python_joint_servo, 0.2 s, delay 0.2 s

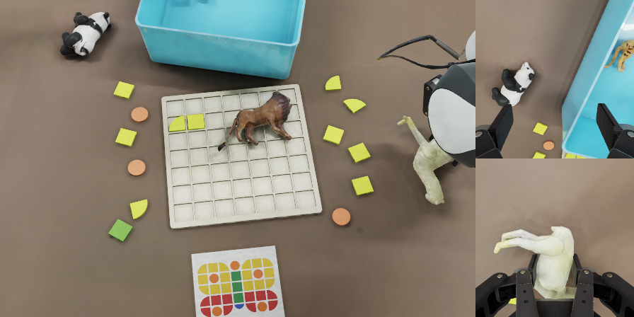R joints 3 -2 13 -141 1 139 70, 454 -263 48, 2 0 -100, -79 -62 -1, 45. L joints 1 27 -24 -86 9 115 -36, 678 230 144, 4 -5 -100, 26 -96 6, 85. Camera -2 1 860, 46 3 -89, 7 -100 0
right.servo_j([0.049, -0.033, 0.232, -2.458, 0.014, 2.432, 1.214])
right.gripper.move(0.045)
left.servo_j([0.009, 0.477, -0.415, -1.506, 0.164, 2.011, -0.622])
left.gripper.move(0.085)

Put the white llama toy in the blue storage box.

right.servo_j([0.114, 0.051, 0.299, -2.117, 0.009, 2.242, 1.070])
right.gripper.move(0.004)
left.servo_j([0.158, 0.395, -0.477, -1.762, 0.202, 2.126, 0.051])
